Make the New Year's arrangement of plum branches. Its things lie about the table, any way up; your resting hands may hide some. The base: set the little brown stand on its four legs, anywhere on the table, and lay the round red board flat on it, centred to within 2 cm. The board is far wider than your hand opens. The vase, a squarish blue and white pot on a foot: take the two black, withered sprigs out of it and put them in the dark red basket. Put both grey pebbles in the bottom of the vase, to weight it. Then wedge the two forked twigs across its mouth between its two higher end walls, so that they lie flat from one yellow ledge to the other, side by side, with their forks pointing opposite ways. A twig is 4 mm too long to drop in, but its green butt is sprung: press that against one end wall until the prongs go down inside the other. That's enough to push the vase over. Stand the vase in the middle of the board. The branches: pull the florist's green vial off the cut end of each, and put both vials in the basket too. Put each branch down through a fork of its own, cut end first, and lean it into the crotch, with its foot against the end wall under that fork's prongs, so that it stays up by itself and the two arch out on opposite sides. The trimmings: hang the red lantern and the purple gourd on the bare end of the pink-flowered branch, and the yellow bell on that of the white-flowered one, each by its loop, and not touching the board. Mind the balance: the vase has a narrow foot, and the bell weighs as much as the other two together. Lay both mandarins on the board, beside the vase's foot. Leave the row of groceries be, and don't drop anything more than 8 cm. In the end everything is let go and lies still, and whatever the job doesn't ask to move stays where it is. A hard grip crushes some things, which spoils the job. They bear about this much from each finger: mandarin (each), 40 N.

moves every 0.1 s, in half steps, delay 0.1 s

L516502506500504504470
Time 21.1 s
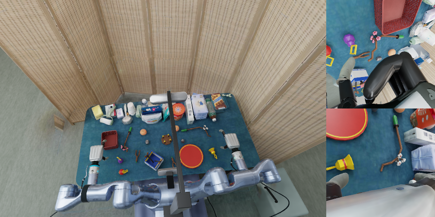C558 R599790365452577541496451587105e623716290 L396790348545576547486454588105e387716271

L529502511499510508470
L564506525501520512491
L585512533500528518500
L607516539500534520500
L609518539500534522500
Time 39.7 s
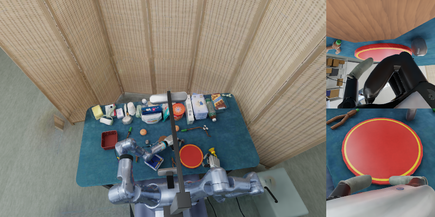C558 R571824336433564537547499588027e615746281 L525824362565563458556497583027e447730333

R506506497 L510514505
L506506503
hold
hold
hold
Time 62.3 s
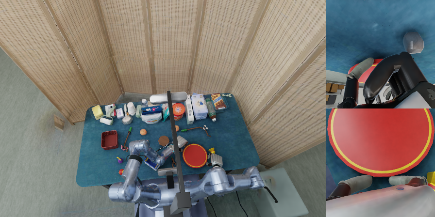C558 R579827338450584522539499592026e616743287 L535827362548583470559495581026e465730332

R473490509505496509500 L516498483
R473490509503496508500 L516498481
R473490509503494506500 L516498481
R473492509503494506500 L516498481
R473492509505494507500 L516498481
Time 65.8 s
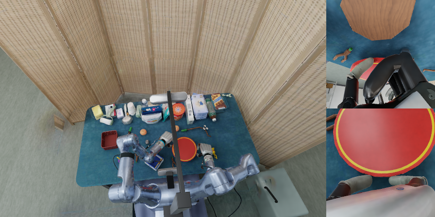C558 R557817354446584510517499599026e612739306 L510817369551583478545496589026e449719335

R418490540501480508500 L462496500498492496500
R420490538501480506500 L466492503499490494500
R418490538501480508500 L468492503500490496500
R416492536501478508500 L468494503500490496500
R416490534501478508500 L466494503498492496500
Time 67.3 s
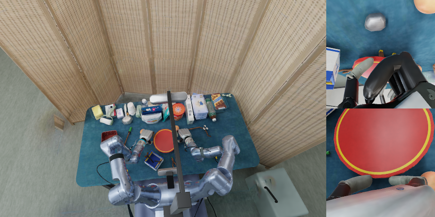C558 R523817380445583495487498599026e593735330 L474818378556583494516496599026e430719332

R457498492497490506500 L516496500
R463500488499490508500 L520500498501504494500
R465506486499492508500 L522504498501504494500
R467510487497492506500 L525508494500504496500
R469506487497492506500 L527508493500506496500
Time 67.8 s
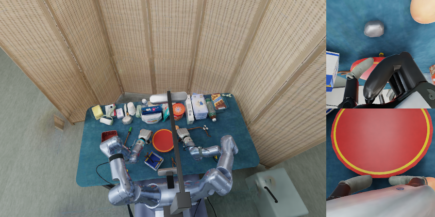C558 R520819380444582493485499599026e591737330 L473819378556583495515496599026e429720331

R475504489500494504500 L523506494
L502502502
R498502500 L504500502
R496500500 L508498503
R492500499 L510498503
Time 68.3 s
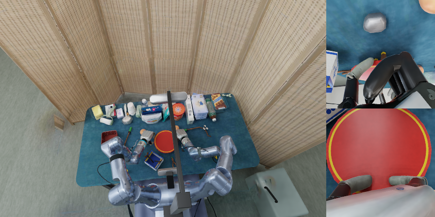C558 R516819379442581491482499598026e590738331 L476821377557582493517496598026e430722331

R496502500 L508496503
L506496503e492500497
L504496502e490500497
L504498502
L504496502
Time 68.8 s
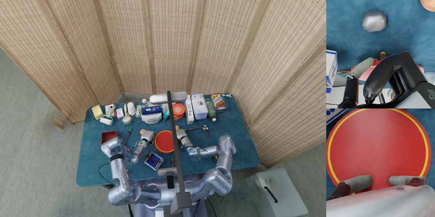C558 R515819379442581491482498598026e589738331 L477821377557582493517496598026e430722331

L502496502
hold
hold
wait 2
R502496500 L496500500
R502492500 L494502499
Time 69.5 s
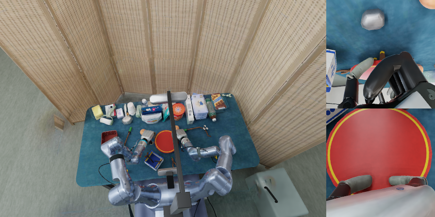C558 R515819378442581491482498598026e590738330 L477820378557582494517495598026e429723331

R514488499500502500500 L488504497498494498500
R522484498500504502500 L487506493499490494500
R539490496499510506500 L489510487499486490500
R545494492499512508500 L496512483497484490500
R535500493500508504500 L499508486497490494500
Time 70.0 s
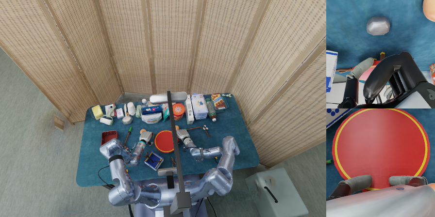C558 R522817377439579493488499599026e594737328 L474821376562578498508496600026e427725330

R527502495500506502500 L501504492498494496500
R527504495500508504500 L500504496500494496500
R528506497500508504500 L501506494
R516502498 L500504496
R506506499
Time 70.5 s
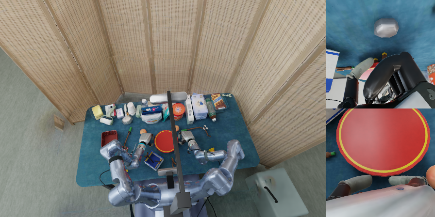C558 R528818376436577496494499600026e599738324 L474822374564577500504496600026e427728329

R502510500
R502514498
R502514498
R500510500500500502500
R500508500
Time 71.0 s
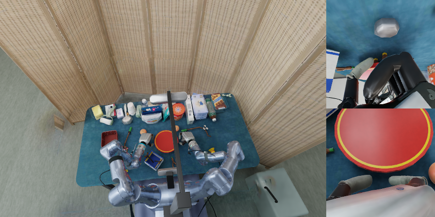C558 R528821375436577496494499600026e599740322 L475822374564577500504496600026e427728329

R498510500
R498508500
hold
hold
hold
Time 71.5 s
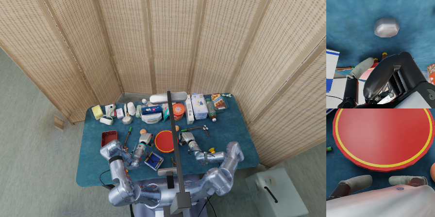C558 R528822375436576496493499600026e599741322 L474822374564577500504496600026e427728329

hold
R496498500 L502500500
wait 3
R486498501 L514500501
R484500500 L518500502
R486500501 L516498500
R492500501 L510498499
R490498499 L512498499
R488498499 L514500497
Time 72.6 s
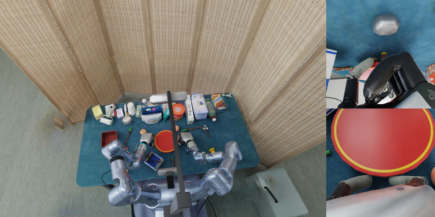C558 R526823376436577497494499600026e597742323 L476822375563577501503496600026e429729329

R488498499 L516500498
R486498499 L519500496
R486498497 L519500494
R486498497 L519500494
R484496496 L519498492
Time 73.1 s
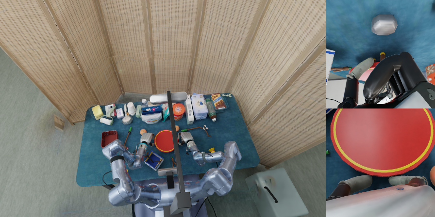C558 R526823376437577498495499600026e596742323 L476822376563578502502495600026e429729330

R484494494 L521496492
R482490494 L519492492496504496500
R480486496 L519490494496504496500
R474486501 L512490497
R470488503 L506492499
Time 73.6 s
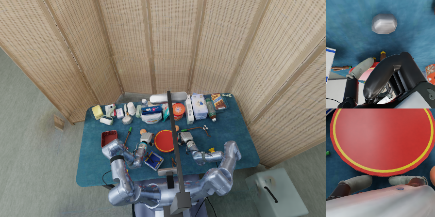C558 R525822376437578498495499600026e596742324 L476821376563578502502496600025e429727330

R472490499 L510494497
R472494497 L511498495
R470496499 L511500495
R468496501 L508500497
R472498499 L512502497
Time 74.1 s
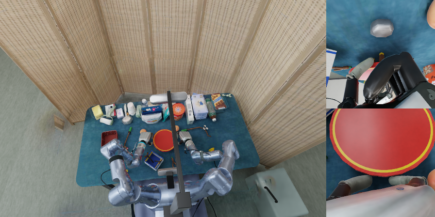C558 R523822377437578498496499600026e594742325 L473821377563578502502496600025e428727330

R474500497 L515504495
R476500496 L517504494
R478498496 L519506492
R480496494 L521504492
R479496494 L521502490
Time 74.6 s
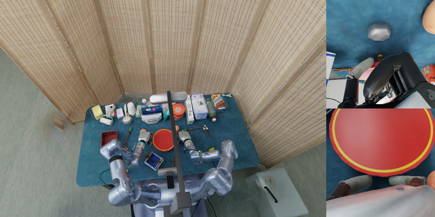C558 R522823378437578498496499600026e592743326 L472822378563578502502496600025e427727329

R479496492 L521502490
R479496492 L521502490
R479496492 L521502490
R479496492 L521502488
R479496492 L521502488
R479496492 L521502488
R479496492 L521502490
R479496492 L521502490
R479496492 L521502488
R481496492 L521500488
R484496494 L517500492
R488496497 L511500493
R496496498 L505500494
R504496500 L498500496
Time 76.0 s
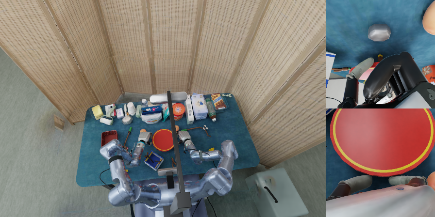C558 R522823378436577497495499600026e593743325 L472822377564577501503496600025e426727329

R508496503 L494498497
R510498503 L488498501
R510500501 L488498501
R512498501 L488500501
R514498501 L486498501
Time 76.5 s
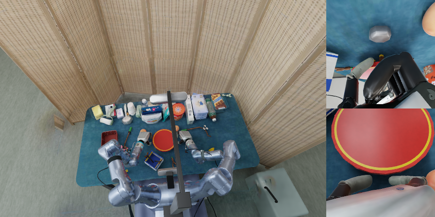C558 R524822378436576496494499600026e595742325 L471822377565576500504497600025e425726329

R516498502 L484498500
R508500499 L490498501
hold
hold
hold
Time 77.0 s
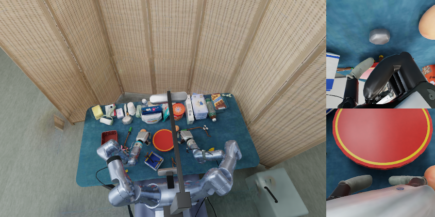C558 R525822379436576497494499600026e596741324 L469821377564577500504497600025e425722329

L497488492496494502500
L495476485491488505500
L498448476481478508500
L498430464471470511500
L507422452465464513500
L511426447460462514500
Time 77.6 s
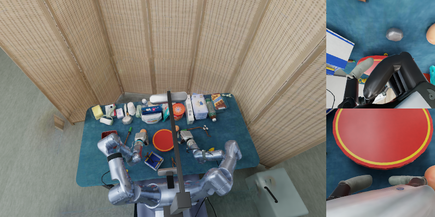C558 R525822378436576496494499600026e597741324 L464811369555583497477518596025e432707331

L517436447460464514500
L519444456460462514500
L516454459460460514500
L516462461461458512500
L510476463463460512500
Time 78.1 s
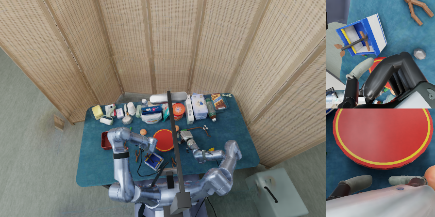C558 R526822378436576496494499600026e597741324 L464799352545587479442546567025e447688330

L508486465465462513500
L505496472473472509500
L504500484483480506500
L503502492492490503500
L502502496
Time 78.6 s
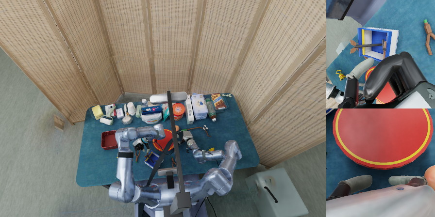C558 R526822378436576496494499600026e597741324 L465797346544585471426553542025e453692332

hold
hold
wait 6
L502506498
L502510498
L504522498500498502500
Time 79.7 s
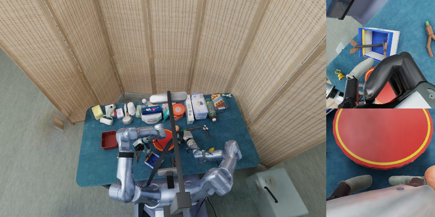C558 R526822378436576496494499600026e597741324 L465798345544584470426553541025e454694333

L506532499500496504500
L506536497
L506534497500498502500
L504526498
L502518500500498502500
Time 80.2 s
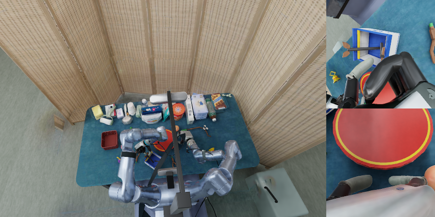C558 R526822378436576496494499600026e597741324 L467806344543585470424552539025e457700334

L500508504
hold
L498498504500500500475
L500498502500500500475
hold
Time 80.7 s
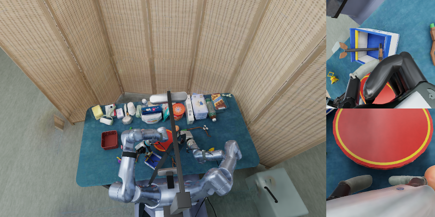C558 R526822378436576496494499600026e597741324 L467807344543585470424552538003e458701334

hold
hold
L500488502
L500478502
L500456500
L502438498
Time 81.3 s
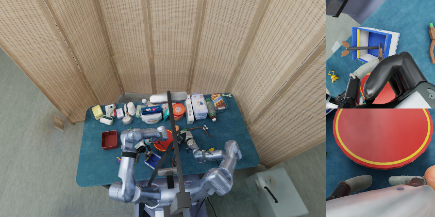C558 R526822378436576496494499600026e597741324 L467802344543585470423552538003e457699334

L500446502
L500464502
L502484498
L502494498
hold
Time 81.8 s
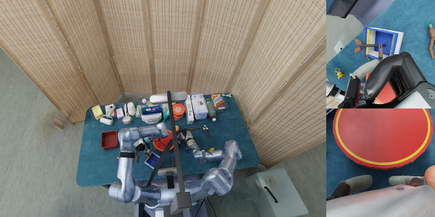C558 R526822378436576496494499600026e597741324 L467794344543585471423552538003e454692332

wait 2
L494484503502500498500
L485470509506500497500
L462444520515496491500
L445426531521494488500
L421428544532490485500
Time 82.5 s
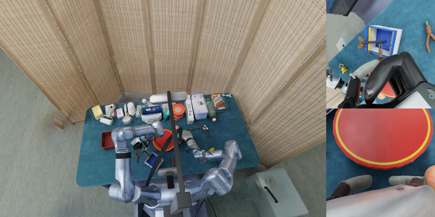C558 R526822378436576496494499600026e597741324 L460784348548585479425552541003e444684326

L411442549538486482500
L395466550542480482500
L391488549546476483500
L388510537544476486500
L389522529541476490500
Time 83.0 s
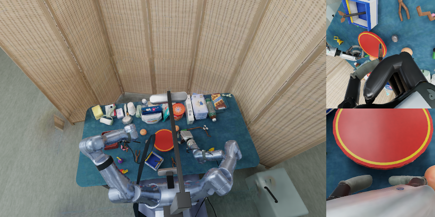C558 R526822378436576496494499600026e597741324 L435777363560576525424545547003e420674311

L390534517541478496500
L388542511540478502500e439546484
L390554499535482510500e436574502
L392558499535482514500
L396564494532484519500
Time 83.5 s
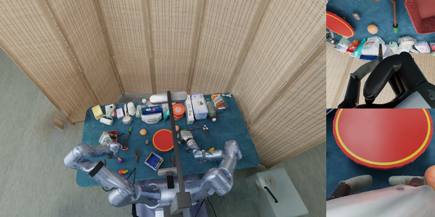C558 R526822378436576496494499600026e597741324 L405785370549559564414522546003e405686305

L396568492532484523500
L418572492524488521500
L439576490517492516500
L468574495509498509500
L489576493
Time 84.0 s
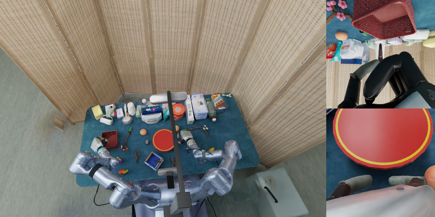C558 R526822378436576496494499600026e597741324 L387801370535550580408500540003e398714307

L500568498
L500564498
L500548498
L500536498
L500518500
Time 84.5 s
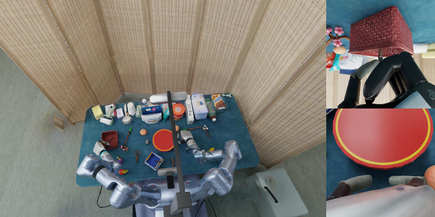C558 R526822378436576496494499600026e597741324 L387814370535550580408499540003e400726307

L500508498
L500502498500500500520
L500502498500500500520
L500502498500500500511
hold
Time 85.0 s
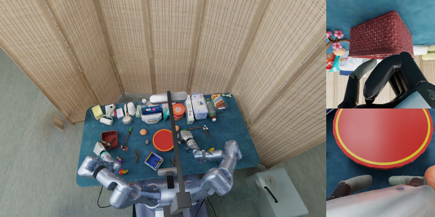C558 R526822378436576496494499600026e597741324 L387815370535550579409499540014e400728307

hold
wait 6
L500486500
L500472500
L500440502
L502416504
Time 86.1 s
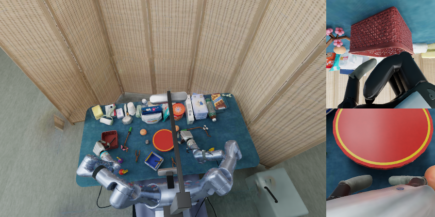C558 R526822378436576496494499600026e597741324 L387810369535550579408500540014e400724308

L520414500503488494500
L539426492503478490500
L576454486506464482500
L595472479508450479500
L615488475507448475500
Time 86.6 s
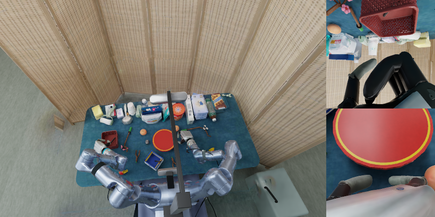C558 R526822378436576496494499600026e597741324 L397795365515545588401508512014e405718314

L611486473509446475500
L607484473508444477500
L605486470504442476500
L602486470504442476500e605476559
L597482476504444478500
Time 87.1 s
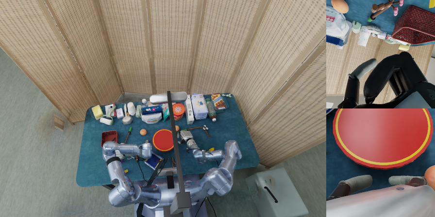C558 R526822378436576496494499600026e597741324 L423791356474540588413529461014e426728328

L597484474504442476500
L596486467504438476500
L594488467504440476500
L592490467504440476500e549470511
L590492467502440476500e539464510
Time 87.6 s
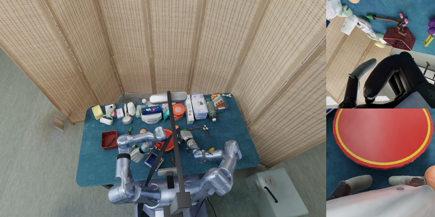C558 R526822378436576496494499600026e597741324 L447788346439546564454545424014e443723334

L585492474506440477500
L583496472506440477500
L585500470505442474500
L585506470505442474500e488488501
L583512470505442474500e476492500
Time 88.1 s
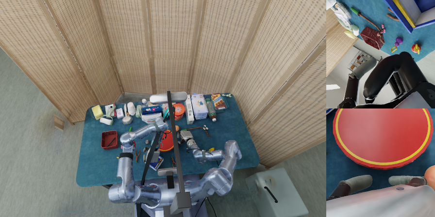C558 R526822378436576496494499600026e597741324 L468788337423558527511553416014e446721335

L577518476506440477500
L581522472507440475500
L579528474507444475500
L573534475507448475500
L554528483506462480500
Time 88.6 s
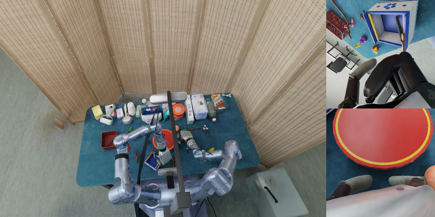C558 R526822378436576496494499600026e597741324 L487795330431572488563550440014e437724333

L537518488503478486500
L519508494503490494500
L506502497
hold
hold
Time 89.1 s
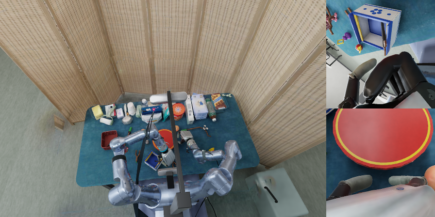C558 R526822378436576496494499600026e597741324 L491797329437576483571547448014e433728331

hold
L500504500
L498510500
L492522497
L490532495
L488534495
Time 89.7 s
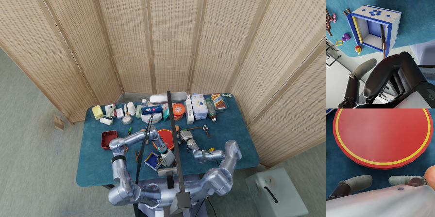C558 R526822378436576496494499600026e597741324 L490801329437576483571548448014e432730330

L490532495498502500500
L492524495
L494516497
L498506500
L500502500
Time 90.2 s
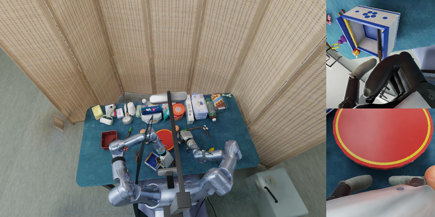C558 R526822378436576496494499600026e597741324 L488806328437576483570547447014e430733329

L502500500500500500483
L502500500500500500483
hold
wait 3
L500488500
L500476500
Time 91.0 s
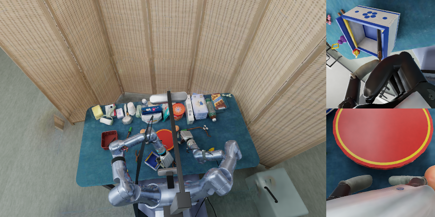C558 R526822378436576496494499600026e597741324 L488806328437575483571547447003e430732329

L500452500
L500436502
L500444504
L498460504
L498480502
